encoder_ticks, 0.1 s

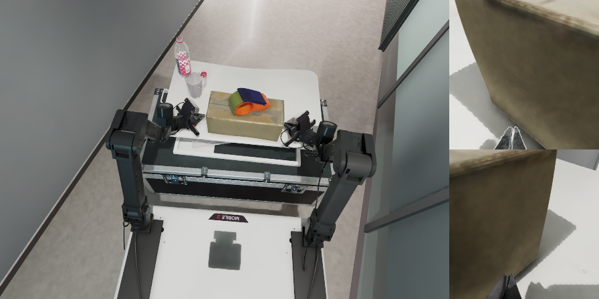R joints -6 110 42 43 -47 -20, 440 -217 51, 67 67 -32, 71 -71 0, 0. L joints -6 115 51 39 43 18, 456 139 47, 58 -75 -33, -78 -62 2, 0. Camera -187 5 935, 48 3 -88, 8 -100 1
1981,3301,2531,2532,1518,1818,0,1979,3356,2627,2490,2541,2258,0

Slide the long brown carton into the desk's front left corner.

2013,3304,2526,2556,1545,1839,0,1951,3358,2629,2505,2510,2236,0
